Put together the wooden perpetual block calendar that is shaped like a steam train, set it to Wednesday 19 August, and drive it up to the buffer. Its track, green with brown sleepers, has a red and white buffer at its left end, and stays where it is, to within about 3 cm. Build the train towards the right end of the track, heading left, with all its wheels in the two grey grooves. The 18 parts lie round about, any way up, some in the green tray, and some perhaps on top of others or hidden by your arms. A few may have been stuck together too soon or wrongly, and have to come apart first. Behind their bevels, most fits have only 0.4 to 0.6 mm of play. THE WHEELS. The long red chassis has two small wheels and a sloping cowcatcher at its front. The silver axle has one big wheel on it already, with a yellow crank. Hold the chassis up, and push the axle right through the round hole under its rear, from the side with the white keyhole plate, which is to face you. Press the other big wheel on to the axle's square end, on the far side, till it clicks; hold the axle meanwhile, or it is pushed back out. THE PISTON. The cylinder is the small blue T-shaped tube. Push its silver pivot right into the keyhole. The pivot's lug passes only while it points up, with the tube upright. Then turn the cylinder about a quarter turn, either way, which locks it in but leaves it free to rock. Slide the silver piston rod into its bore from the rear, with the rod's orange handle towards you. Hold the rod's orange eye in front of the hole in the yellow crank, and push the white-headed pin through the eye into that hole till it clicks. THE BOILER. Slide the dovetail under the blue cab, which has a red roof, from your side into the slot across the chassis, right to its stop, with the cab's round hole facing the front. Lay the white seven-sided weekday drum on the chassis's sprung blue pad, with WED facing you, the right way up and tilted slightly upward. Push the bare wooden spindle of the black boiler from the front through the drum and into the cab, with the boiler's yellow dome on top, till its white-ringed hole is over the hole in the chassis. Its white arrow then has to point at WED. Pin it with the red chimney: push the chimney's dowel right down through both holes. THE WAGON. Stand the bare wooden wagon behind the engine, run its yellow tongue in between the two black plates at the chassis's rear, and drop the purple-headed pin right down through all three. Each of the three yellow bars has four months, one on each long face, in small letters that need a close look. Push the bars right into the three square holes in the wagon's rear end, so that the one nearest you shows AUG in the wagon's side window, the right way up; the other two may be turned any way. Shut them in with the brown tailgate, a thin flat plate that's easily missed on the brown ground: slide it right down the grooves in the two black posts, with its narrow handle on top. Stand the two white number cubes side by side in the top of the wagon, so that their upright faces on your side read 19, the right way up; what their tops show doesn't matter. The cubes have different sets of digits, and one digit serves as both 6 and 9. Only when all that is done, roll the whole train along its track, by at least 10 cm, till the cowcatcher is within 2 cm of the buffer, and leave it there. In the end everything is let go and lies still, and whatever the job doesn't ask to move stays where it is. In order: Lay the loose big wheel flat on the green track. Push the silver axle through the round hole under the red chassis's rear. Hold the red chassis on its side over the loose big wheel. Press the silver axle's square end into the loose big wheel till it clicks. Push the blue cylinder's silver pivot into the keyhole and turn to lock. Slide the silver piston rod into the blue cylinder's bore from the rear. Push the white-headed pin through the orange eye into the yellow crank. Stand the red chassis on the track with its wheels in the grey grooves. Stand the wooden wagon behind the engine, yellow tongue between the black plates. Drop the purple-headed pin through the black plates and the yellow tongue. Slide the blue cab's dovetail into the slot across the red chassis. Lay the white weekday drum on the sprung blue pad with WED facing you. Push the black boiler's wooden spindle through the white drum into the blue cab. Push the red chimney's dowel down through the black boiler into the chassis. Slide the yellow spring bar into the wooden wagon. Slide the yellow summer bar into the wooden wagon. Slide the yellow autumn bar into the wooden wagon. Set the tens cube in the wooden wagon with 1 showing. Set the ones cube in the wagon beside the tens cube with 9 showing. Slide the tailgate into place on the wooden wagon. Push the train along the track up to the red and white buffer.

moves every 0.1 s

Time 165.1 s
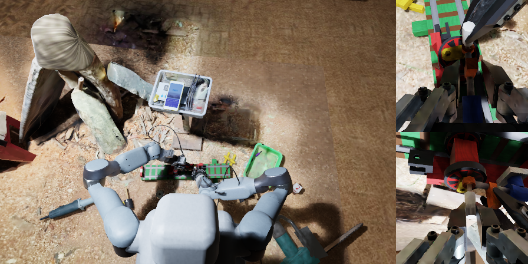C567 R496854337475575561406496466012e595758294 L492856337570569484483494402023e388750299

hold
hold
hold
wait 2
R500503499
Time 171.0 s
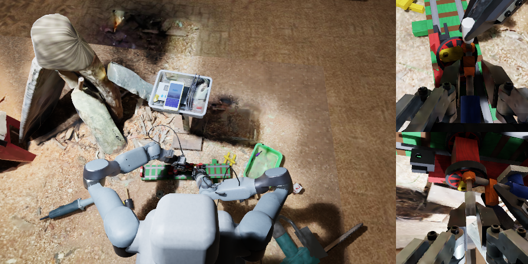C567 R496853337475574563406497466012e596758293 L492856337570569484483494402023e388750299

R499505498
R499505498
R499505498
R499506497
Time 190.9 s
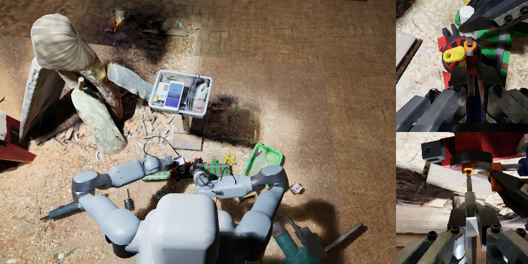C567 R494849346477568570405501467012e592759296 L490856343568571520530499405011e378752286

R498500498 L498503499
R498500498 L497503500
R498500498 L497503500
R498500498 L498503500
R498500499 L498503500
R498500499 L497503500
L497503500
L498503500
L498503500
L497503500
L497503500
L498503500
L498503500
L498503500
L497503500
L497503500
L499502498500502500490
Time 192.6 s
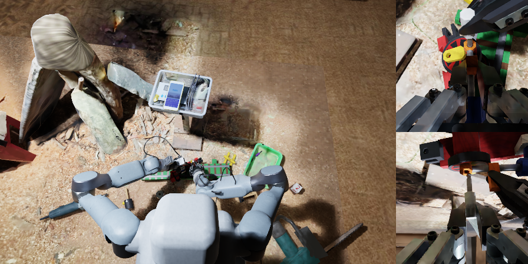C567 R493849345477568570405501467012e592759296 L490856343568570520529499404011e378752286

L500501497500505501490
L500502496499507501490
L499502496500508501490
L498503497500509501490
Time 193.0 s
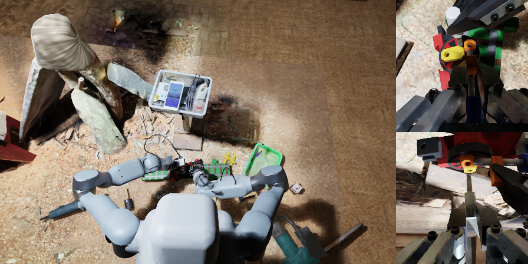C567 R493849345477568570405501467012e592759296 L491856340569571512519498402011e379751288

L498502497500510502490
L498502498500510502490
L498502497500509502490
L497502498500508503490
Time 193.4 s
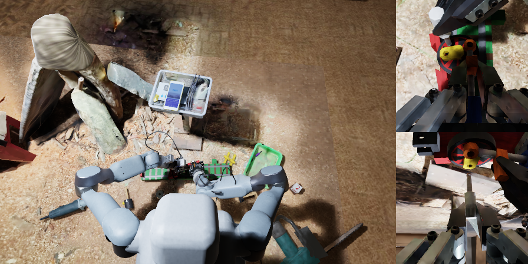C567 R493849345477568570405501467012e592759296 L491857338569573502505498400011e381750291

L497502498500508503490
L498502498500507503490
L498502499500507502490
L498501500500504501490
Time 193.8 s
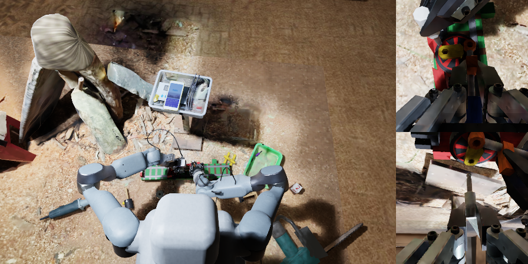C567 R493849345477568570405501467012e592759296 L490857336566575495496497400011e383749294

L498500503
L499499501500500497490
L499498501500500495490
L498498501500499495490
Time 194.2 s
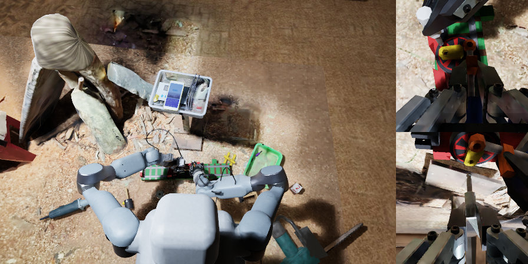C567 R493849345477568570405501467012e592759296 L490857336569572495495498400011e382749293

L498498501500499495490
L499498501500500495490
L499499501500500497490
hold
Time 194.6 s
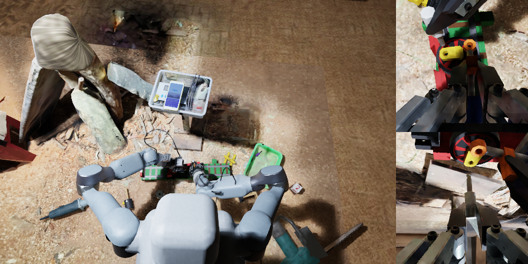C567 R493849345477568570405501467012e592759296 L490856337573568495495498400011e382750292

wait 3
L500499500
L500498500
L500499502500497500490
L501499503500495500490
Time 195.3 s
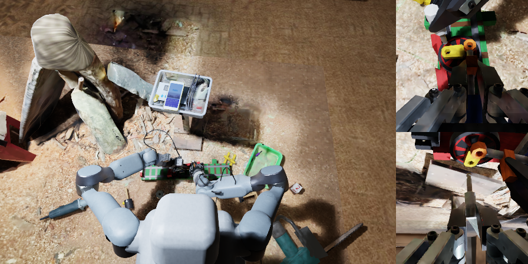C567 R493849345477568570405501467012e592759296 L489856337573568497498498400011e381750291

L502499503500492500490
R500500500499500500490 L502499504500489500490
R499500500498500500490 L502499503500488500490
L502499502500488500490
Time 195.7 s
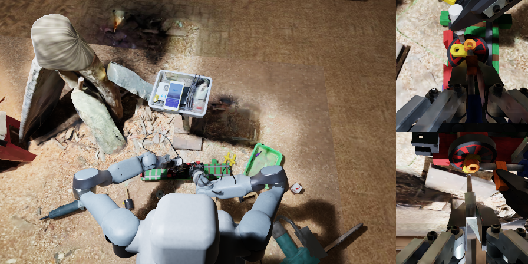C567 R493850345477569568406500467012e592759296 L489856341572569510515499401011e379750288

R499497503499500501490 L502499501499488500490
R499498502 L502499501499488500490
R501498503499500500490 L501499501500490500490
R501498502 L502499501500492500490
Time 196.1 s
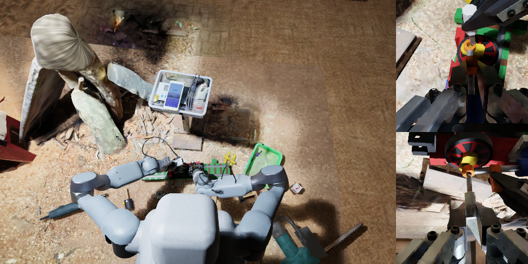C567 R492850344476570567406499467012e592759296 L488856342569569521531498405011e377751284

R501497503 L502499500500496500490
R501498502 L502499499
R502499503 L501499499
R502499503
R502499502
R502499502
R502499502
R501499502
R501499502
hold
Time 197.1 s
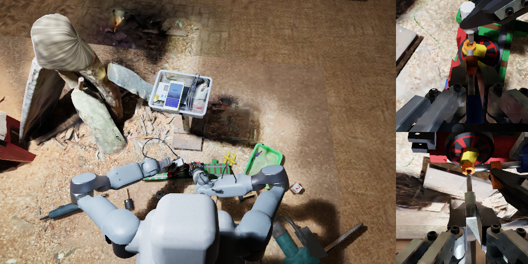C567 R493849345476570567406499467012e592758296 L488856342568569522533498405011e376752284

hold
R500501500503500499490
R500502498506500498490
R499505494503499498490
R500505494
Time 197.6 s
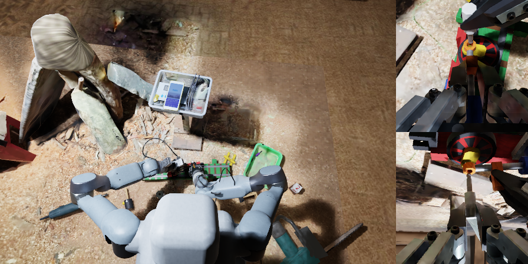C567 R493849345477567570406502467012e591760296 L488856342568569522533498405011e376752284

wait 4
R500502500
hold
hold
R499501499
R499502499
R499502499
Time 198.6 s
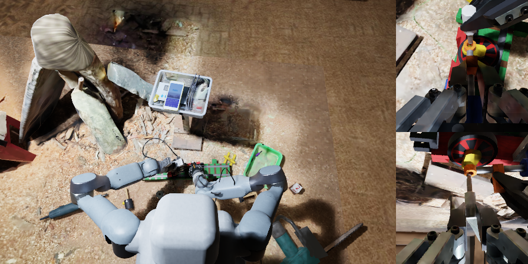C567 R493850345477567570406503466012e590760296 L488856342568569522533498405011e376752284

hold
hold
R500502499
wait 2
R500502500
R500503499
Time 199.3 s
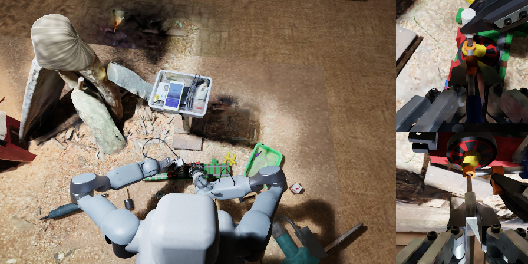C567 R492851345477567570406503466012e590760296 L488856342568569522533498405011e376752284

R501503499
R501503499
R501503500
R501503500
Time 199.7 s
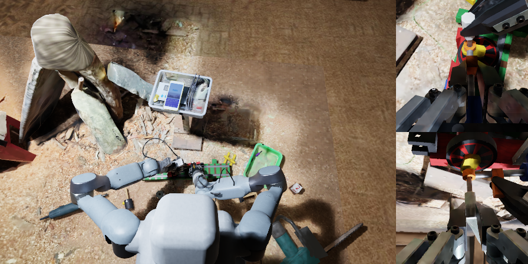C567 R492852345477567570406503466012e590761296 L488856342569569522532498405011e376752284

hold
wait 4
R500501499
R500502499
R500502500
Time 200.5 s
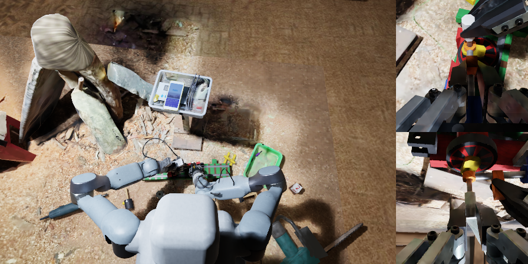C567 R492852345477567570406503466012e590761296 L488856342569569522532498405011e376752284

R500502499
R500502499
R500502499
R500502499
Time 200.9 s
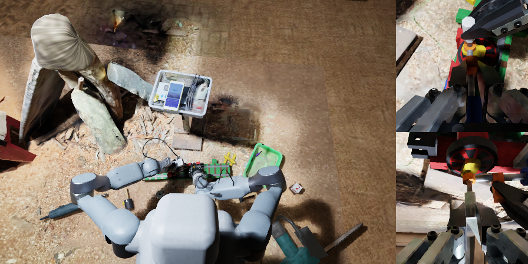C567 R493853344477567570406503466012e590761296 L488856342569569522532498405011e376752284

hold
R500502500
R500502500
R500502499
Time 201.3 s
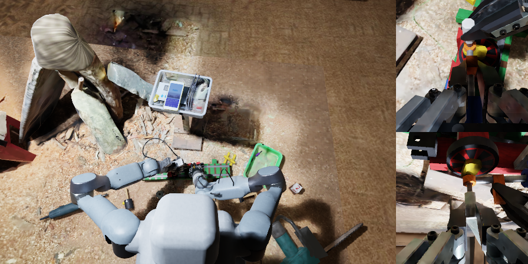C567 R493854344477567570406503466012e589761296 L488856342569569522532498405011e376752284

hold
R500502499
R500503499
R500503499
R500503499
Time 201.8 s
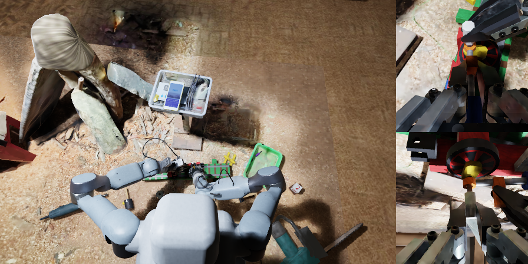C567 R493854344477567570406503466012e589762296 L488856342569569522532498405011e376752284

R500504499
R500505499
R500504499
R500504499
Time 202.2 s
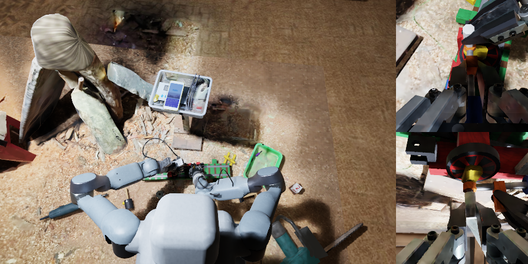C567 R493856344477567570406503466012e589762295 L488856342568569522533498405011e376752284

R500504499
R500504499
R500504499
R500505498
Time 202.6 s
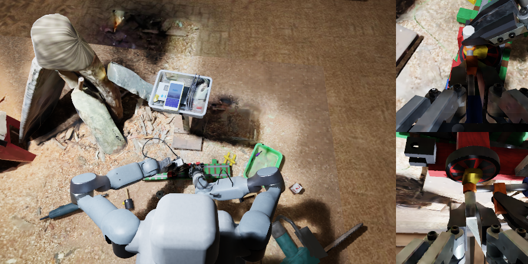C567 R492856345477567571406502466012e588763295 L488856342568569523533498406011e376752284

R501505498
R501505498 L502499499
R502506498 L502499499
R502506498 L502498499
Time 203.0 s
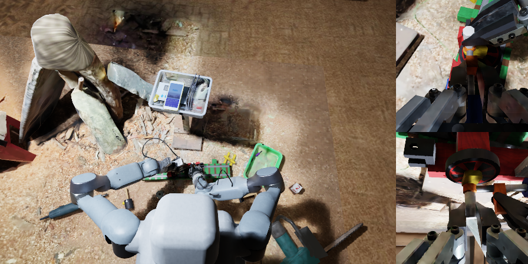C567 R492857345476566571406502466012e588763295 L488857342568570523533499406011e376752284

R500500500500500500490 L502498499
L502499499
L502499499
L502498499
L502498499500500499514
L502499499500500499514
L502499499499500500511
